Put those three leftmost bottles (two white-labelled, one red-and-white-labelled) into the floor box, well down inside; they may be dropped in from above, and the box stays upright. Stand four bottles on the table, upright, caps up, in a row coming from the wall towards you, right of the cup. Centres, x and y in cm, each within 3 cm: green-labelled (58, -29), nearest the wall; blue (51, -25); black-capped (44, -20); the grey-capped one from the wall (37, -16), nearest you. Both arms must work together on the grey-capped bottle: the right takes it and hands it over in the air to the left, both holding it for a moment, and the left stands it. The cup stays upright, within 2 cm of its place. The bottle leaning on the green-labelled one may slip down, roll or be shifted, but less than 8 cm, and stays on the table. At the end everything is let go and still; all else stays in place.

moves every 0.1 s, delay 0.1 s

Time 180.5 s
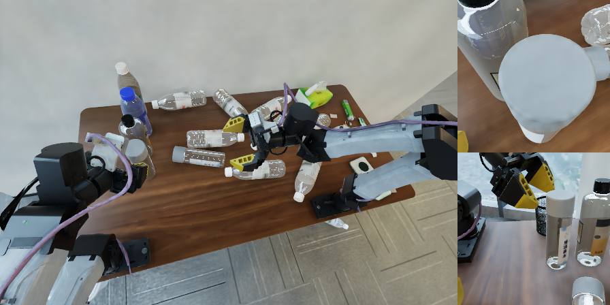C561 R513615322402507482482502598093 L449630315521563575596501472083

L500464486501503500509
L499464488501502500505
L501472490
L502481491499503500500
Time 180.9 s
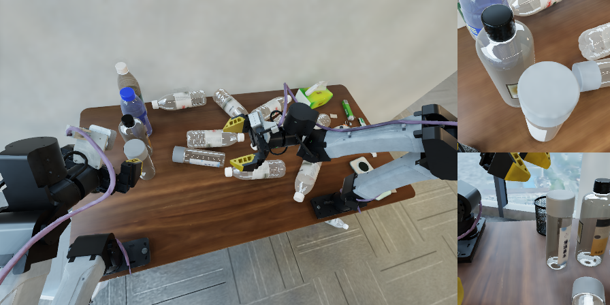C561 R513615322402507482482502598093 L447617312520559578596503473093

L503494493498503500500
L503500494497503499500
L504501496498503499500
L503499497
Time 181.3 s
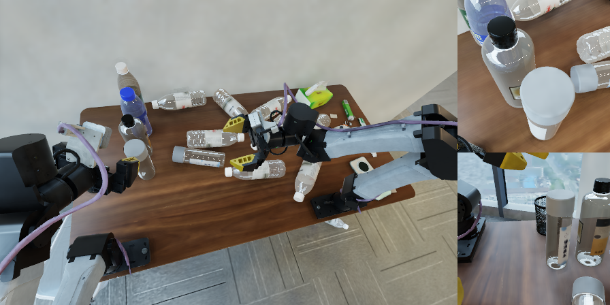C561 R513615322402507482482502598093 L447614311520560578596503473093

L504498498
L504498498
L503498498
L502499499
